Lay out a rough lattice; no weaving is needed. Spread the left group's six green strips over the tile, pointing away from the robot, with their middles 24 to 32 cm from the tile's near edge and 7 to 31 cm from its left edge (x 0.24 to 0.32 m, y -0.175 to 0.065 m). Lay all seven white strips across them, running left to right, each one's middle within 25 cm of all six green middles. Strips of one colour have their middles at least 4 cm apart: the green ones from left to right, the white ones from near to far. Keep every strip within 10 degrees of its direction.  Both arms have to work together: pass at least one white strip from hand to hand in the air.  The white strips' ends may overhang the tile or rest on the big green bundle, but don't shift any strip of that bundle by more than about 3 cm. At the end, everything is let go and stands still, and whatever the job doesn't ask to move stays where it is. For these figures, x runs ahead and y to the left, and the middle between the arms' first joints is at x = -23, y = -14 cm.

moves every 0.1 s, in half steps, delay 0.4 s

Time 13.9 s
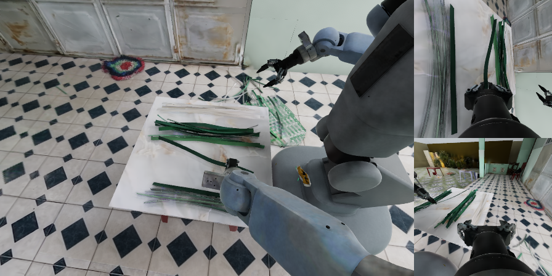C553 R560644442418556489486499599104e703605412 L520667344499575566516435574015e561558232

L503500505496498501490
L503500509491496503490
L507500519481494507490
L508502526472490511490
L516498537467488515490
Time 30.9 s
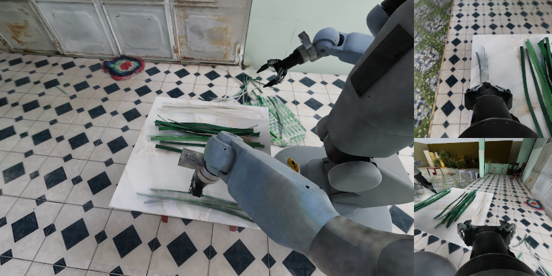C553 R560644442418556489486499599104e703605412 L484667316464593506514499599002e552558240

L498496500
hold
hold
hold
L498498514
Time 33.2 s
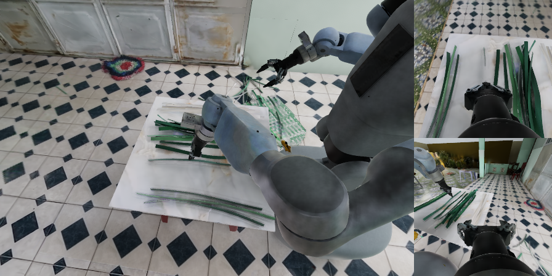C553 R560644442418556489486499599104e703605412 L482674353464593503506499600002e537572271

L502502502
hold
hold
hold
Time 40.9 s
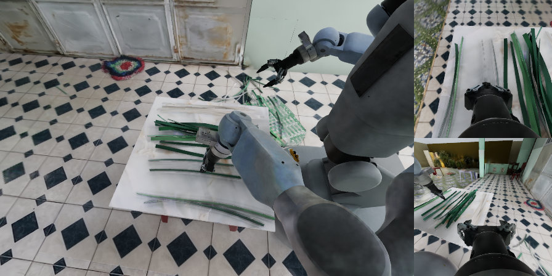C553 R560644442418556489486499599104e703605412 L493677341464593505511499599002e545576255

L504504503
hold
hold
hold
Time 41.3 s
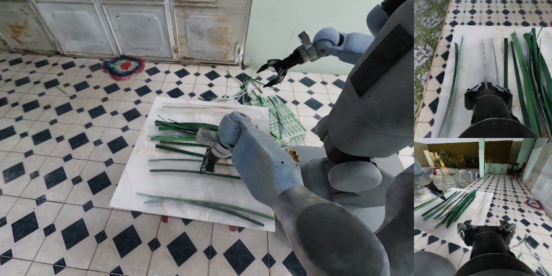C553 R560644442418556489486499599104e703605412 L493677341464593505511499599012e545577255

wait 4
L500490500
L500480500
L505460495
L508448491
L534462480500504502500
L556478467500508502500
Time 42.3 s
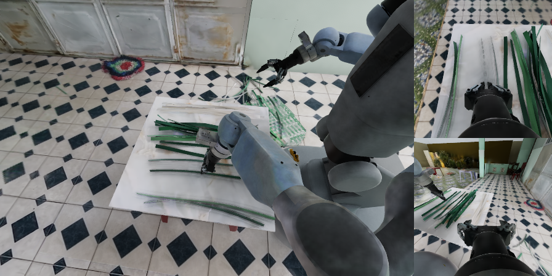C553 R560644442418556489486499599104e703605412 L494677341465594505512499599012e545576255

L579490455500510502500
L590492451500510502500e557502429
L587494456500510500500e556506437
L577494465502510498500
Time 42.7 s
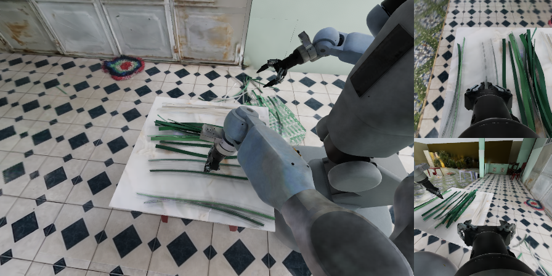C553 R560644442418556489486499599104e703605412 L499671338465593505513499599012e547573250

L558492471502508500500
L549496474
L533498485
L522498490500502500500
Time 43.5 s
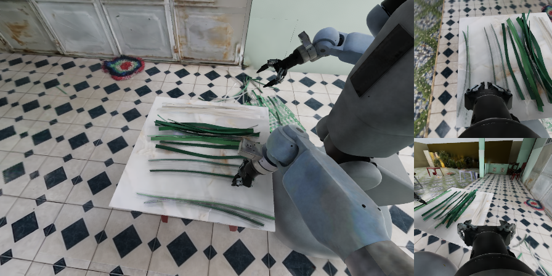C553 R560644442418556489486499599104e703605412 L523669325465593509522499597012e562572232

L498500486
L497500473
L493502448
L491500434
L490500431
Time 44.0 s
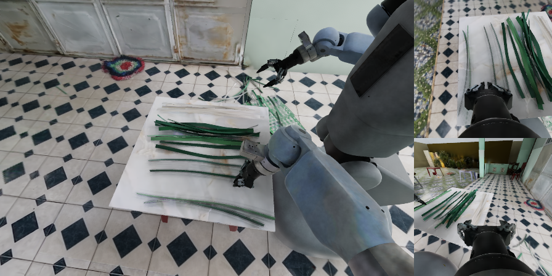C553 R560644442418556489486499599104e703605412 L524669324465593509523499597012e564571231

L490500439
L493516460
L492532474
L498540489
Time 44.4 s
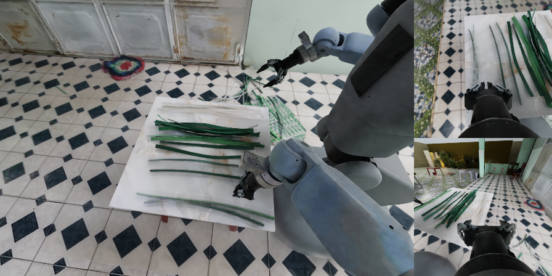C553 R560644442418556489486499599104e703605412 L523670314465593509523499597012e571569225

L501538494
L500526500e499518504
L500516498e502514500
L498506500
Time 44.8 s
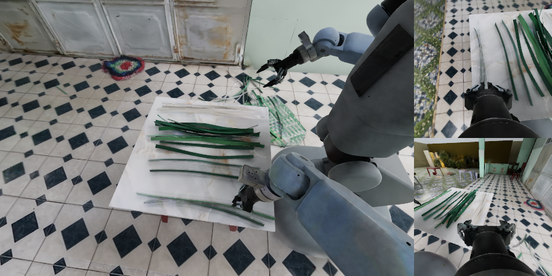C553 R560644442418556489486499599104e703605412 L522674307465593509523499597012e576568221

hold
L496498501500500500488
L496498501500500500488
L496496501500500502494
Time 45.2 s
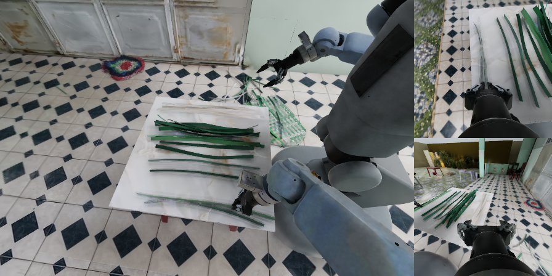C553 R560644442418556489486499599104e703605412 L522678306465593509523499597012e576570222

L496498501
hold
hold
L500490500
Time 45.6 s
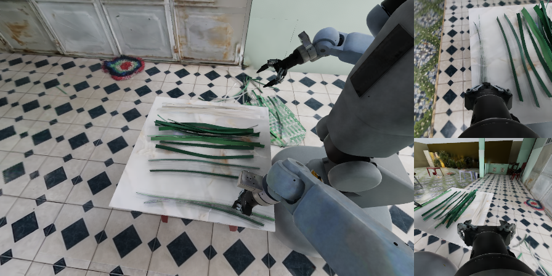C553 R560644442418556489486499599104e703605412 L522679306465593509523499597002e576570222

L500482500
L498466500
L498456498
L496462499
L498474500
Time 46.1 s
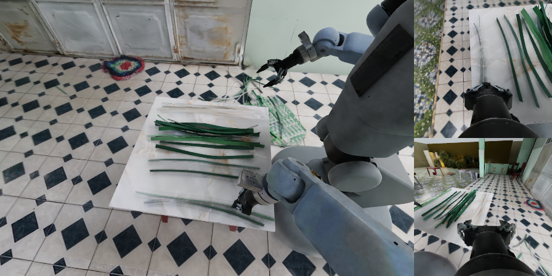C553 R560644442418556489486499599104e703605412 L522678307465593509523500597002e576570222

L498488498
L498494500
hold
hold
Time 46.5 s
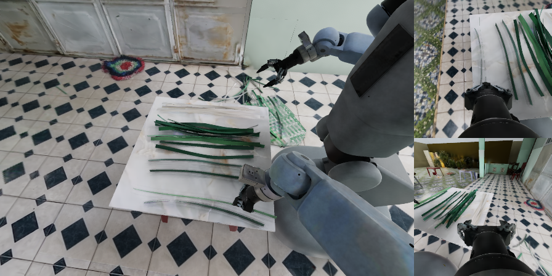C553 R560644442418556489486499599104e703605412 L522671307465593509523500597002e577568221

L498498510
L496498522500498500499
L493500550500494498499
L488500569500490498499
L486498579500490500499
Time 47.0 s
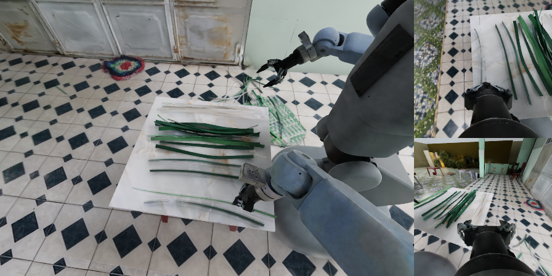C553 R560644442418556489486499599104e703605412 L522670307465593509523500597002e577568221

L487500575500490500499
L490516557500494500499e457536549
L493532539500496500499e473534538
L500540514
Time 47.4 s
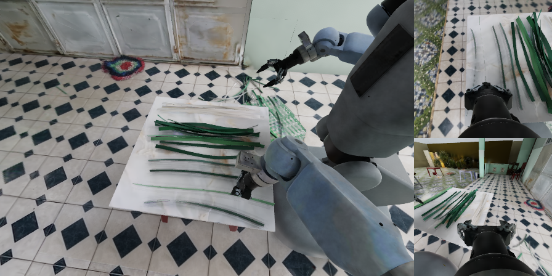C553 R560644442418556489486499599104e703605412 L521670317465594507518500598002e568572228

L501540504
L503532496
L505522497
L502512498
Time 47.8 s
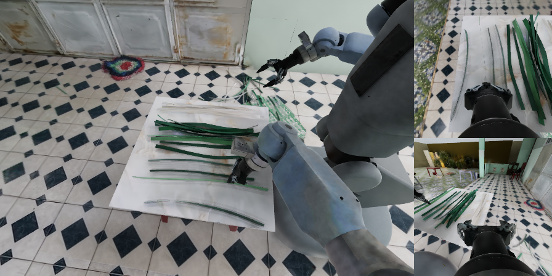C553 R560644442418556489486499599104e703605412 L518673328465593506514499599002e559578237

L502508498
L502504500500500500514
L502504498500500500512
L502504498500500500510
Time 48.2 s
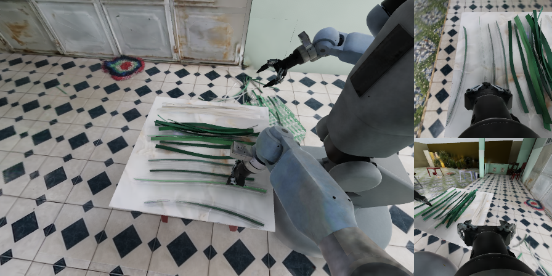C553 R560644442418556489486499599104e703605412 L518677328465593505513499599002e558580238

L502504498
hold
hold
hold
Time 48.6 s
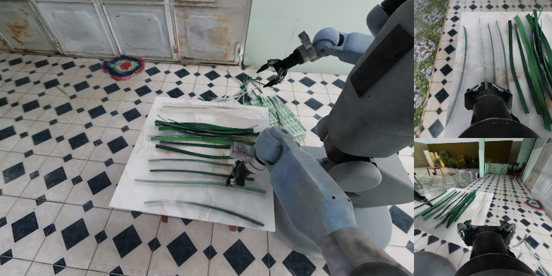C553 R560644442418556489486499599104e703605412 L518678328465593505513499599012e558580238

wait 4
L500488500
L500476500
L487458502
L475448502
L439460500
L413478499502504502500
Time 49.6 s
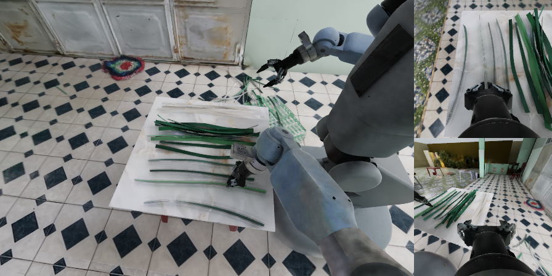C553 R560644442418556489486499599104e703605412 L519677328465594505513500599013e558579238

L399488497
L403488497
L419490500500502502500
L431490500
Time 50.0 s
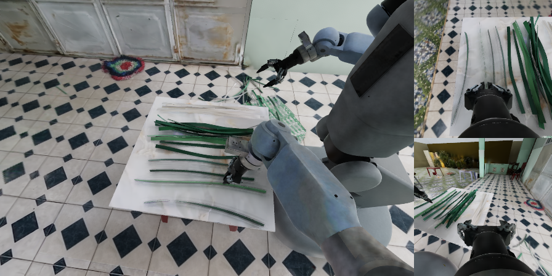C553 R560644442418556489486499599104e703605412 L513671328466594506515499599013e557576238

L453492500
L469492503
L485494504
L493494505
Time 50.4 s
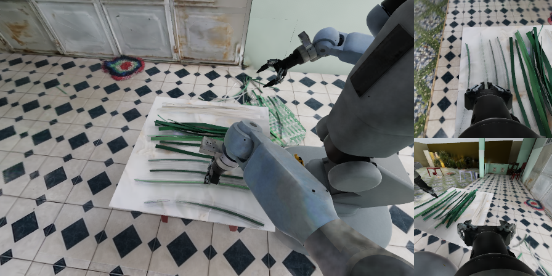C553 R560644442418556489486499599104e703605412 L496670327465594506516499599013e554575241

L495494505
L495494505
L497494506
L499496504
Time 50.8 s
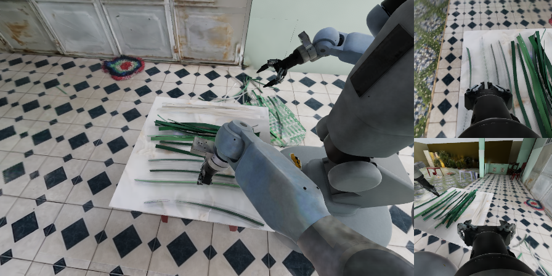C553 R560644442418556489486499599104e703605412 L491670326465593506516500599013e553574242

hold
hold
hold
hold
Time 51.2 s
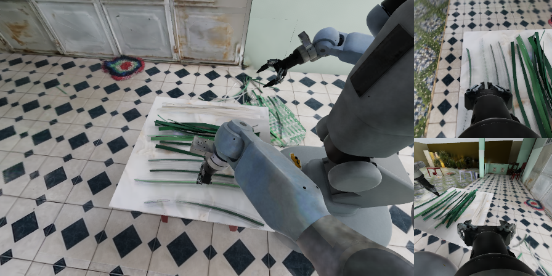C553 R560644442418556489486499599104e703605412 L491669327465593506516500599013e553574242

L498500487
L496500475
L491502448
L490504431
L491506425
L493506434
L495522457
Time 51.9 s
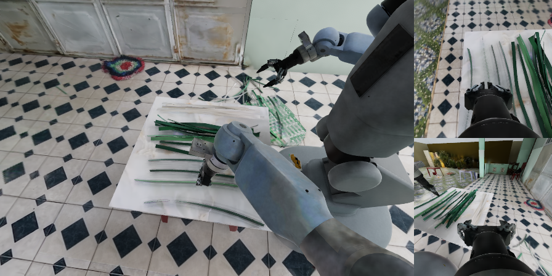C553 R560644442418556489486499599104e703605412 L490669324465593507517499599013e555573240

L497538471
L505546485e498498502
L506542489e493496505
L501526494
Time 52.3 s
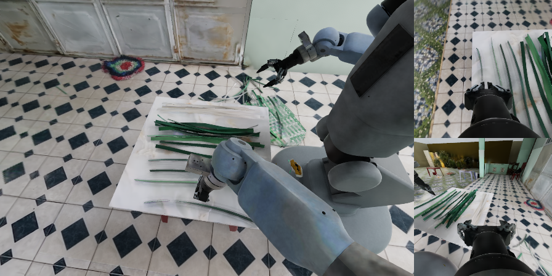C553 R560644442418556489486499599104e703605412 L488669313464593507517499599013e560571234

L499518494
L499512496
L503510494
L503506494500500500487
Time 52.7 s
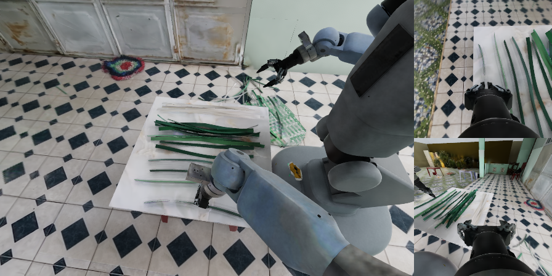C553 R560644442418556489486499599104e703605412 L489676310465593507517499599013e560572234

L503506496500500500487
L503506494498500500494
L503506494
L503506494
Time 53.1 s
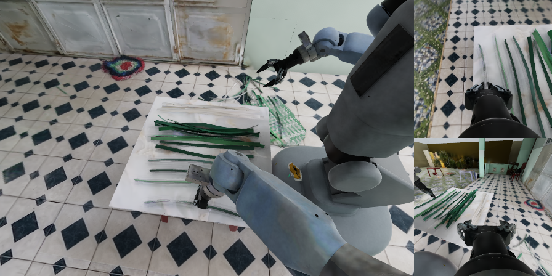C553 R560644442418556489486499599104e703605412 L488677310464593507517499599010e560572234

L503504496
L505496497
L505486497
L502468498e501474494
L496452501e499466492
L489454502
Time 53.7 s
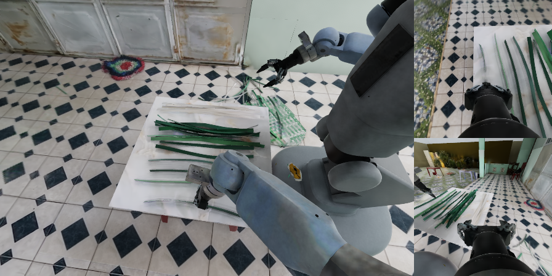C553 R560644442418556489486499599104e703605412 L488677310464593507517499599002e560571234

L493468503
L495482503
L493488503
L493490503
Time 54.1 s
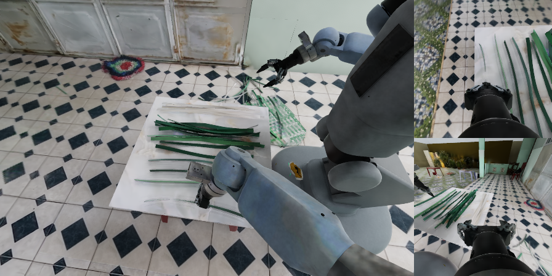C553 R560644442418556489486499599104e703605412 L489673309465593506517500599002e560568233

L493490503
L493490503
L493490503
L496494501
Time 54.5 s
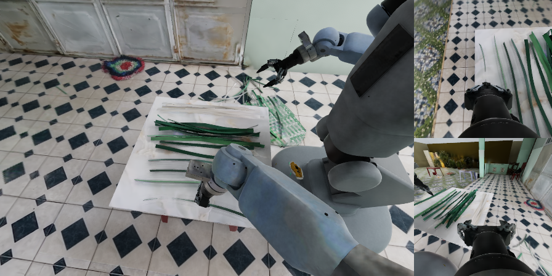C553 R560644442418556489486499599104e703605412 L489671309465593506517500599002e560567233

L498496502
hold
hold
hold
hold
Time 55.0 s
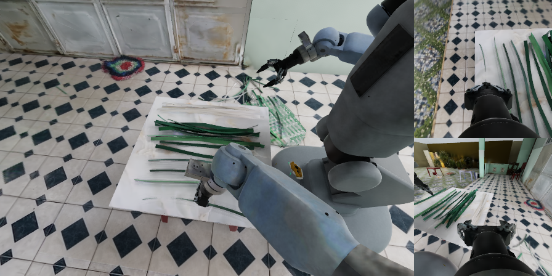C553 R560644442418556489486499599104e703606413 L488670310464593506517500599002e560567233

R493504495501502496460 L496500510500498500499
R483506491499504492460 L493500519500494500499
R474502483499504492460e489500549 L483500540500490500499
R472502483501504492460e488496557 L475502552500488500499
R477508478500504490463 L478516547500490502499
R474506477500504490475 L484532532500492500499
R480512476500504486490e471408666 L496542511
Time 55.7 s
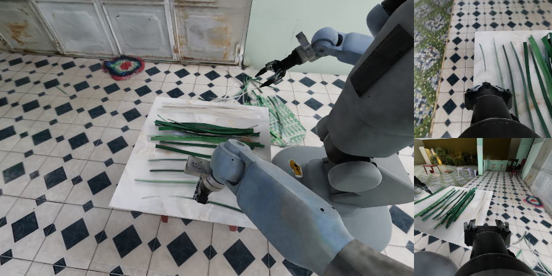C553 R559645441420559491489499599070e702606416 L487670312464593505514500599002e558568235

R480514474500504486500e450422650 L500540502
R476516474501504484500 L503530496
R470516473501506482500 L502522498
R462510473501506484500e379474615 L500512498
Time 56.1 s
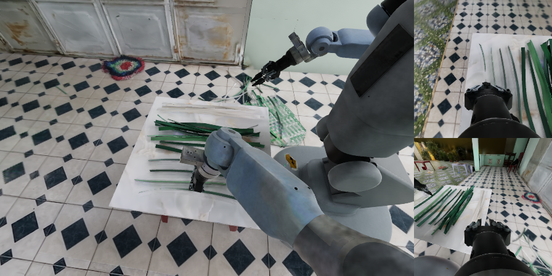C553 R553646438424565495494500600028e698599437 L483672321463593504507499600002e552570243

R458510470501506484500 L502510498
R458514474503508482500 L502506500500500500514
R454512474503508482500e356512558 L502506500500500500512
R462516475507508483500e364526535 L502506498498500500509
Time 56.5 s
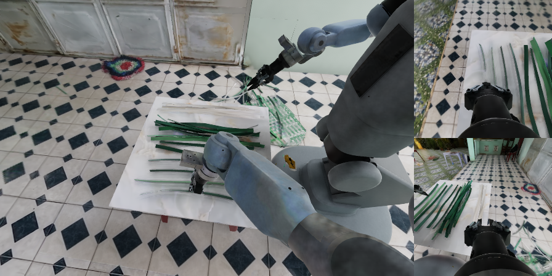C553 R548649434432573499500501600028e682589463 L483677321464593503507499600002e551572244

R469520480511508484500 L502506498
R471524469509508483500 L502504500
R469522470511508484500e386560478
R477520478513506486500e404540479
